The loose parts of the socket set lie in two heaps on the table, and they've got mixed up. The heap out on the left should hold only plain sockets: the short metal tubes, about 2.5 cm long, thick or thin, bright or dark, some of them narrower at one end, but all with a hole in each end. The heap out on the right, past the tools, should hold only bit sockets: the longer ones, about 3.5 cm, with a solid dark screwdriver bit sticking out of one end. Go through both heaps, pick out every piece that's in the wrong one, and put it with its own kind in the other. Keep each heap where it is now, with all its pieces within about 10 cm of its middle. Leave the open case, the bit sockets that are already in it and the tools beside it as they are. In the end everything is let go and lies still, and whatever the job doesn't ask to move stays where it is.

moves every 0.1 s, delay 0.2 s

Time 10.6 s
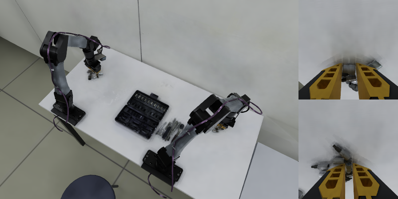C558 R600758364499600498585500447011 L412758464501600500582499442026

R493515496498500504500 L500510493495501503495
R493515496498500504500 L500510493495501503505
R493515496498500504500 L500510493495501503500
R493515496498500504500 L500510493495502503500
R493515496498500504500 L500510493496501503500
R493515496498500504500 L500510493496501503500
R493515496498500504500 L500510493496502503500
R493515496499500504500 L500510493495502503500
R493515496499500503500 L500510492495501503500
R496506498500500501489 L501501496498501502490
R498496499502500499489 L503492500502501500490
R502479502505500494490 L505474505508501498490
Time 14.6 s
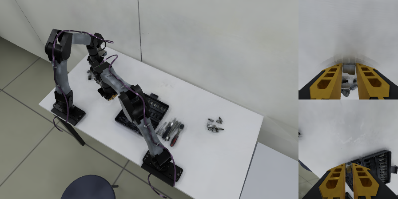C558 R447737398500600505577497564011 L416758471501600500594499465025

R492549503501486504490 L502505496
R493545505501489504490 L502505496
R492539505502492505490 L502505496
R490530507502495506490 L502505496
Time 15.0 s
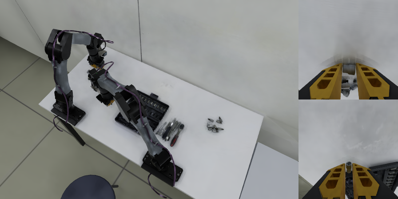C558 R445750396502600502569497572011 L416758471501600500594499465025

R492525505502496506490 L502505496
R493517504501497505490 L502505496
R495512503501498504490 L502505496
R496509502500498504490 L502505496
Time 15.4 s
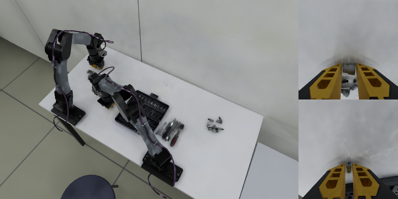C558 R444758397501600503566497575011 L416758471501600500594499465025

R496508501500498503490 L502505496
R497508501500498503490 L502505496
R497508501500498503490 L502505496
R496508501500498503490 L502505496
R496508501500498503490 L502505496
R494492504503498506524 L504492500502500500514
R491476507506498508524 L505480504506500499513
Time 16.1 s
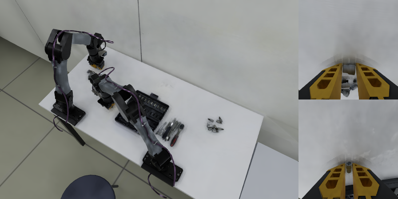C558 R444758397501600504566497575011 L416758471501600500594499465025

R491453508507499509518 L506464506510503498509
R492430508508501510500 L506448507513507497500
R517421502505503508500 L505443495511522499500
R543423494501506504500 L503447481507537503500
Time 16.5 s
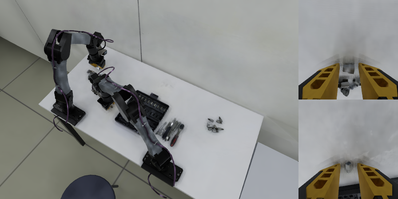C558 R443754398499600506566496575033 L417753474504600507593498464037

R570448482498508501500 L502466462503550507500
R589475477496511499500 L500481450501558510500
R594493473495511498500 L497500452500557511500
R587494478498510501500 L496510463500555510500
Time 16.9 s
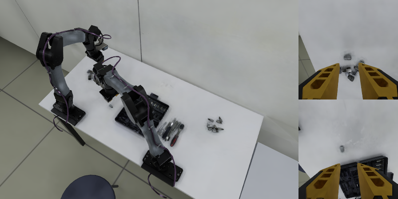C558 R459736396497600509573496568033 L419741468508599514572504431037

R581491483502509503500 L496514479501540507500
R578489486505509504500 L499514491502528505500
R576490488506509504500 L503508500504516502500
R576493488506509503500 L504506503504510501500
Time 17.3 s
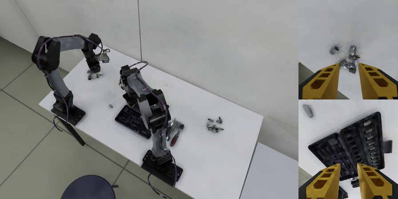C558 R486737388502600502582497557033 L417746458505600507540505408037

R577495487506509502500 L503504501503506501500
R578496485505508502500 L502502499502504501500
R578496485506508501500 L502500498501503502500
R578496485506507500500 L501499498
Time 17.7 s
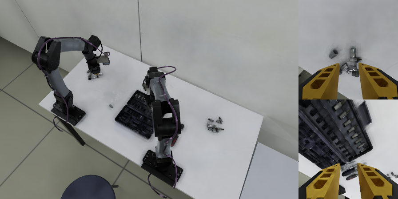C558 R513735382502600501591497542033 L418749458507599510531508405037

R578497484506507500500 L501499498
R578497484506506499500 L501499497
R578497484506506499500 L501499497
R577497487506505498500 L501499497
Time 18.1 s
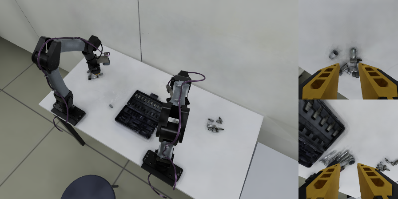C558 R541735376503600501597497526033 L418749459507599511530508405037

R575497493506505498500 L501499497
R572498494506504498500 L500499497
R565502495506504498500 L500499498
R560505495506504497500 L498499499
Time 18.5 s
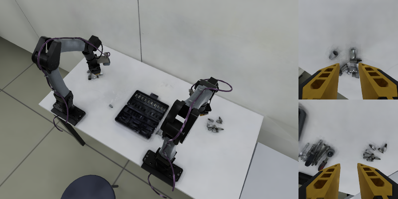C558 R566735369504600501599496511033 L418749458507599511530508405037

R543516499505504497500 L498499499
R530525502506504497500 L498499499
R517529504505503497500 L498499499
R511532504505503497500 L498499499
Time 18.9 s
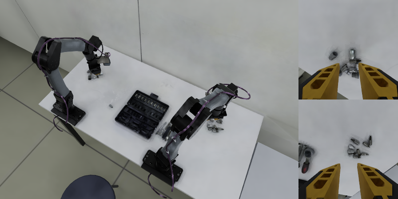C558 R583738365505600501600495502033 L419749458507599511529508405037

R506529503504502498500 L498499499
R506525503504501498500 L498499499
R506515503505501498500
R505509502505501498500
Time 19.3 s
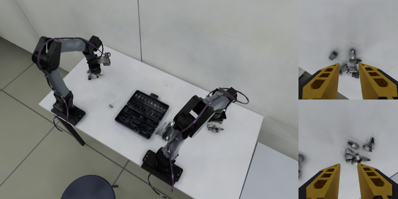C558 R585746365505600501600495501033 L418749458506599511529509405037

R504506502504501499500
R503505500503501499500
R502505500503501500500
R502505500503501500500
